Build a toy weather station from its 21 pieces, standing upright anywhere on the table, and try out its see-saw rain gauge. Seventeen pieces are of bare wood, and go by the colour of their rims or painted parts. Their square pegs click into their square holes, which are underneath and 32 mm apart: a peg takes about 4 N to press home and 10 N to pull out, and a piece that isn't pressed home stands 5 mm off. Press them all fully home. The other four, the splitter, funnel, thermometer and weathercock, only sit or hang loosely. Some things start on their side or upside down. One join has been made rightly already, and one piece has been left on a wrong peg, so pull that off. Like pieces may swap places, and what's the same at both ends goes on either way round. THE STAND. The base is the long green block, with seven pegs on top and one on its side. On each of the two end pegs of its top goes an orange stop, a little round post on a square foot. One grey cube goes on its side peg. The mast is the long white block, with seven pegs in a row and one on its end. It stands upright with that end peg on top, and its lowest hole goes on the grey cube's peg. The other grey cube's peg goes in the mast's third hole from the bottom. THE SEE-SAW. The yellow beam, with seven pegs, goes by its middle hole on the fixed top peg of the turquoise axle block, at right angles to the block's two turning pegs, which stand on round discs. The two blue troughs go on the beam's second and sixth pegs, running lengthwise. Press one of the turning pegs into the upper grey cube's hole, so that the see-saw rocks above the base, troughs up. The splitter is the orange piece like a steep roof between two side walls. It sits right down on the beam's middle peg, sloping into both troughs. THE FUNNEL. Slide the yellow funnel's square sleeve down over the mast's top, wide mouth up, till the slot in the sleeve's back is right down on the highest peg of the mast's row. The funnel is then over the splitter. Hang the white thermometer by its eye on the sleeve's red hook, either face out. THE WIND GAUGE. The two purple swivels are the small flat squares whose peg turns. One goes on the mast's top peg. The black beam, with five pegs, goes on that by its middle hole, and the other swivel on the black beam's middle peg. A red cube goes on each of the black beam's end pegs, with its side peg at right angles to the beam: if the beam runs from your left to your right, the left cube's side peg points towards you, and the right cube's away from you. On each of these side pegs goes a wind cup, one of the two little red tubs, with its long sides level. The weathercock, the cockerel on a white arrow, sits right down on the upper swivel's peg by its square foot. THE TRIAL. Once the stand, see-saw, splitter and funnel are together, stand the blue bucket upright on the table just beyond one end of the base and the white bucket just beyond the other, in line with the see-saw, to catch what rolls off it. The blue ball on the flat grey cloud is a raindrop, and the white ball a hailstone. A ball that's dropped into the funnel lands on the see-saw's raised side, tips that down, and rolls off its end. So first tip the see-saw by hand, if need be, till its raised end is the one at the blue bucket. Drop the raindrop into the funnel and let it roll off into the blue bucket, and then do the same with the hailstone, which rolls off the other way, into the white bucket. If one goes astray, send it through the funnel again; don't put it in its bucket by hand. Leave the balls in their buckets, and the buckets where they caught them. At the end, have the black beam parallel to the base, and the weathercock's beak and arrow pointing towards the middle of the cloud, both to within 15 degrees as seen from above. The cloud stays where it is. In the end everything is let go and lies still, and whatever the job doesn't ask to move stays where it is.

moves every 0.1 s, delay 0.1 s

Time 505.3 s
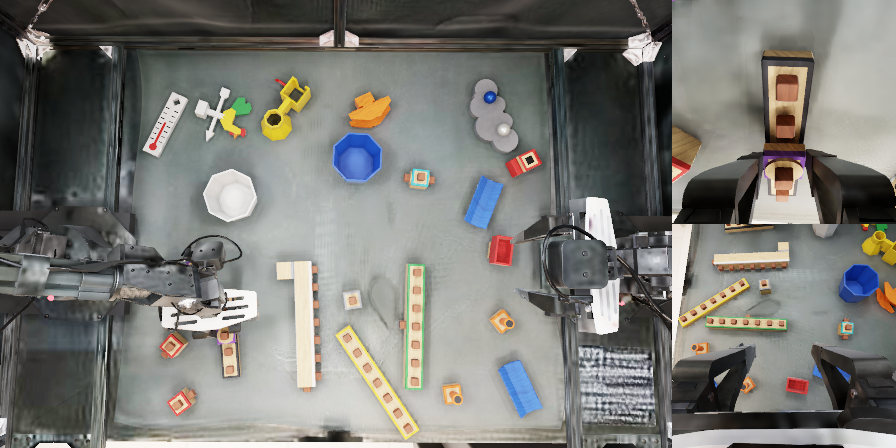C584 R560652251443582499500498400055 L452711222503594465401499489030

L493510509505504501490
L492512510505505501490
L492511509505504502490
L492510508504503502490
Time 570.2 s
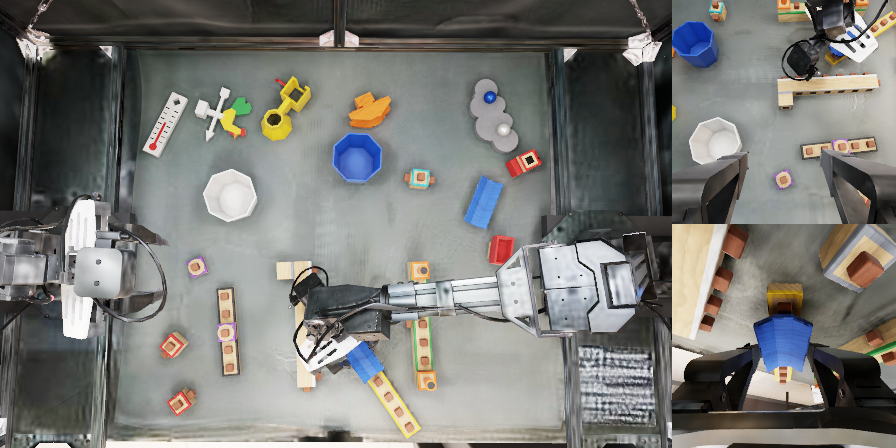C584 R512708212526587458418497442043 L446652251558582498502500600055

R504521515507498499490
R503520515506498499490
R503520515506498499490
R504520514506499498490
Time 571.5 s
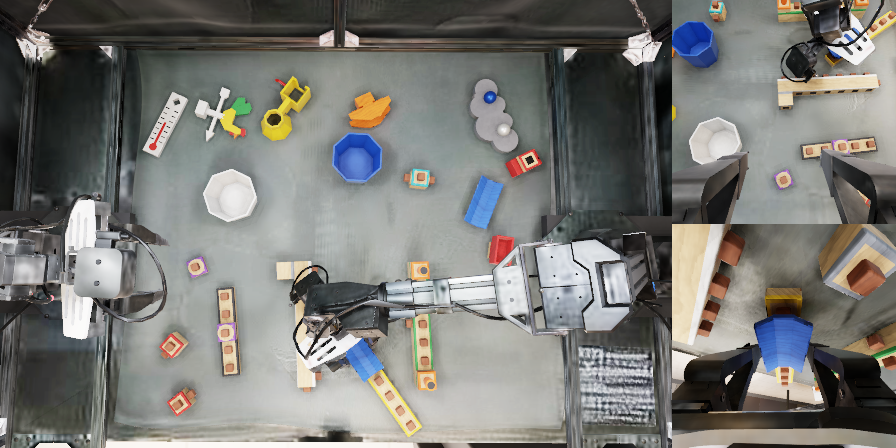C584 R512710212527586457418497443045 L446652251558582498502500600055

R500499499500501500513
R500498499
R500498499
R500498500
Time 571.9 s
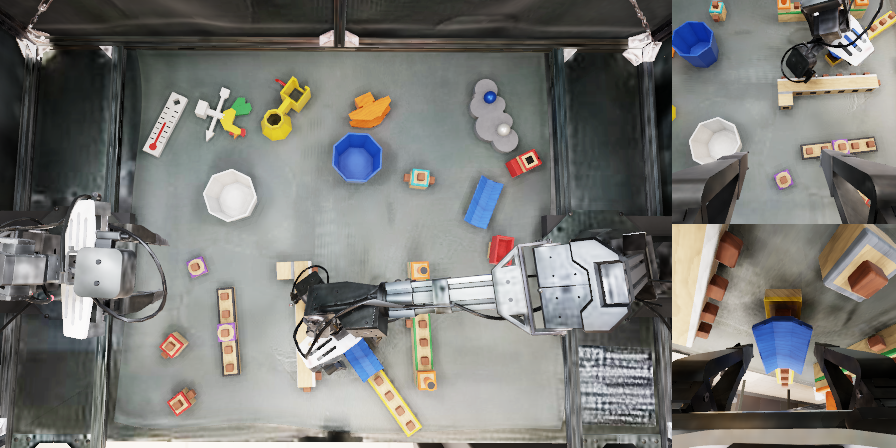C584 R512710212527586456418497443060 L446652251558582498502500600055

R499497500
R494487502500500502500
R489477504500500504500
R486469510500500505500
R485464515500501504500
R490471524500503502500
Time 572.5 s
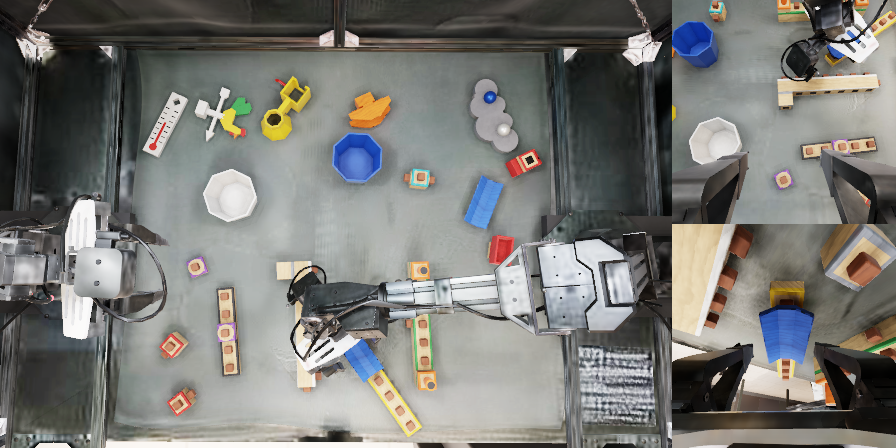C584 R511705213527586456418496443060 L446652251558582498502500600055

R494480532500505501500
R497485543501508502500
R499488551501511503500
R505488561501513503500
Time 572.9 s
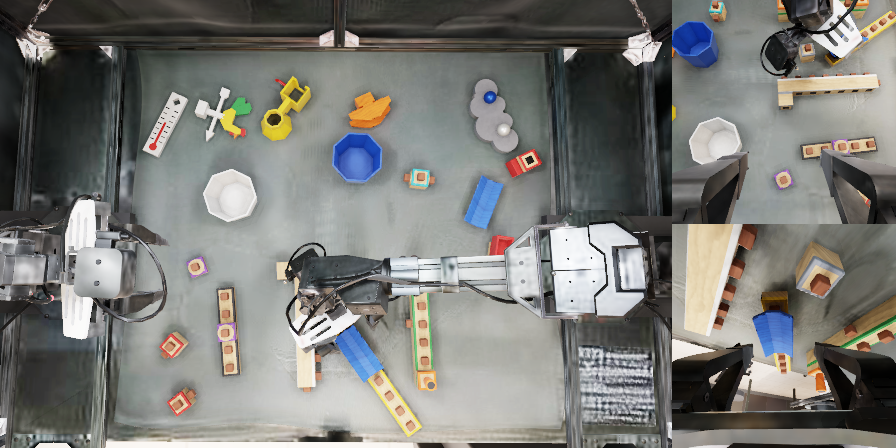C584 R510700223524586455414497448060 L446652251558582498502500600055

R509488568501515503500
R515488572501517503500
R521489572501517503500
R528491569501517503500
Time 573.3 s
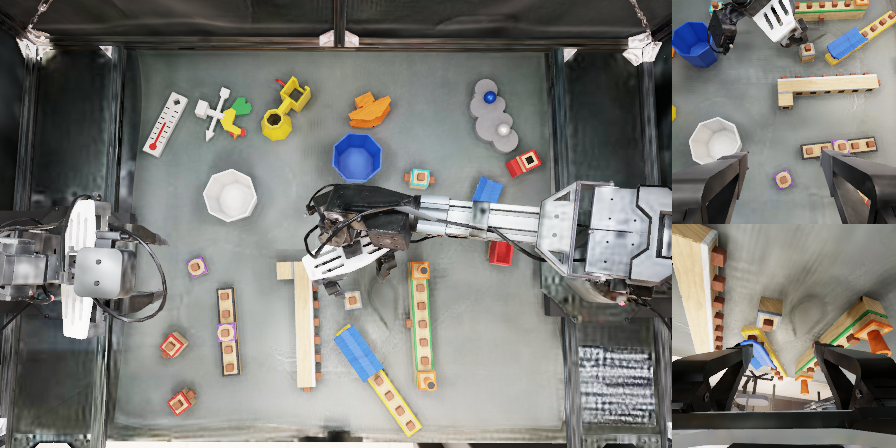C584 R514697245514587452406496465060 L446652251558582498502500600055

R533493567501517502500
R539495562501518502500
R544497560501518501500
R550499554501519501500
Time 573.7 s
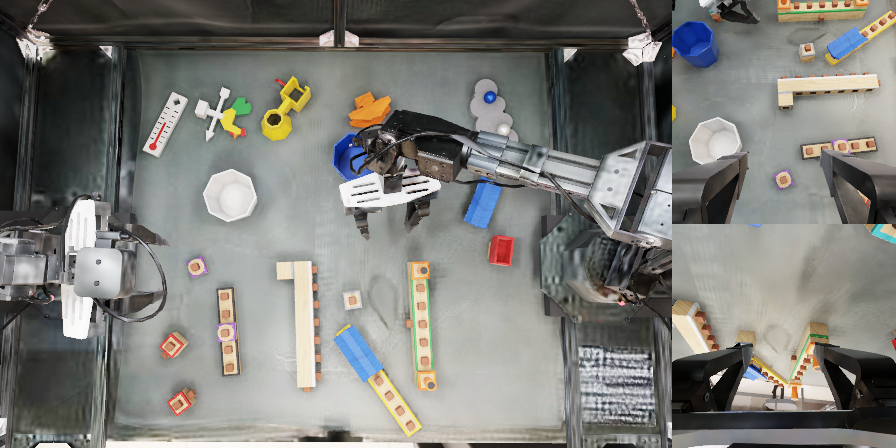C584 R525695268502587451401494486060 L446652251558582498502500600055

R555501549501519500500
R559504542501519499500
R562507536500520499500
R562509526499519498500
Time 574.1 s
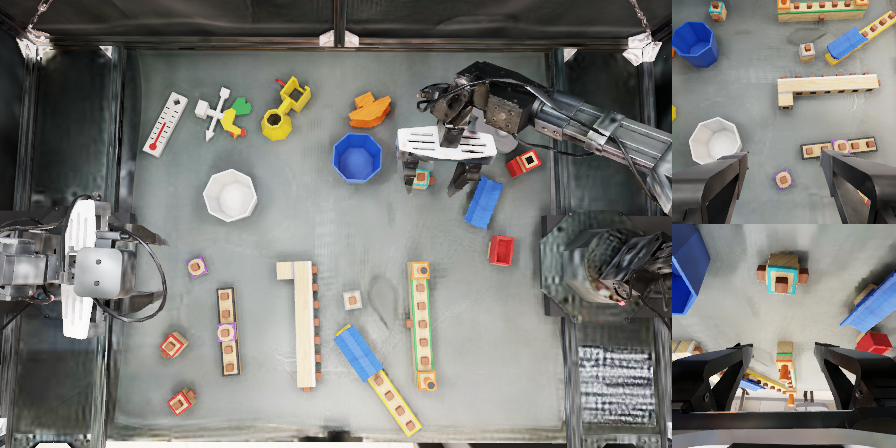C584 R545695284490588453401494510060 L446652251558582498502500600055

R560510519499518498500
R553510510498516498500
R548511504498514498500
R539512499497511498500
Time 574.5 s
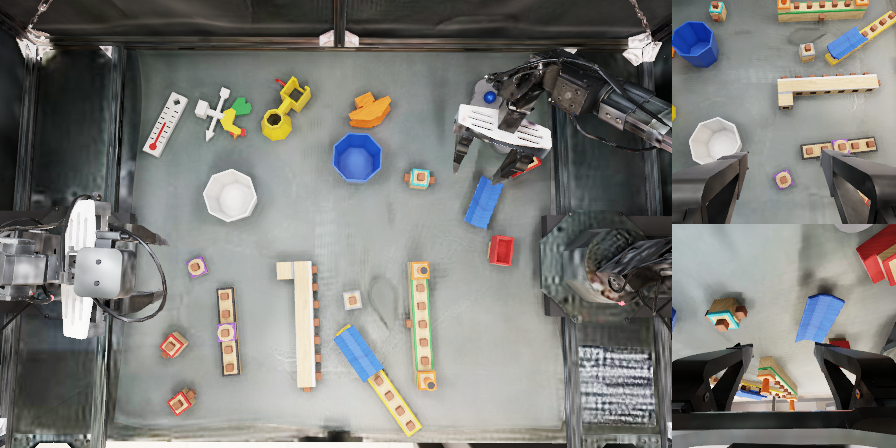C584 R564698290482587455405497532060 L446652251558582498502500600055

R532512496497509498500
R519513495498506499500
R508514494499503500500
R503511495
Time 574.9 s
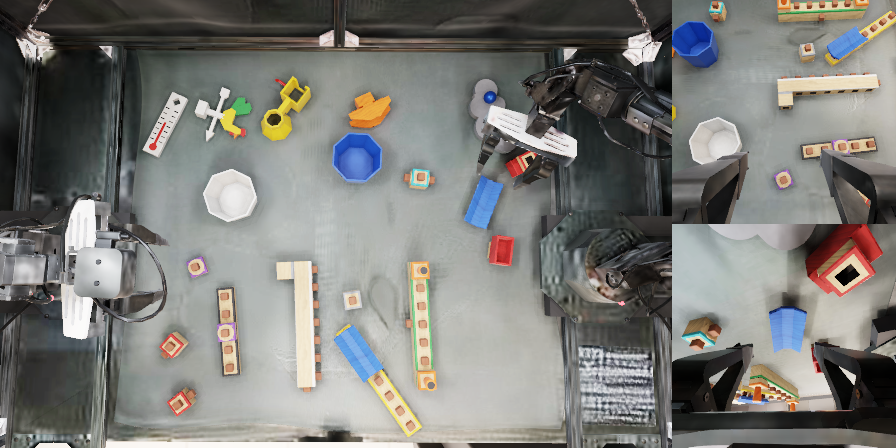C584 R574701289478587455409499542060 L446652251558582498502500600055

R502506497
R502504498
R501503499
R501503499
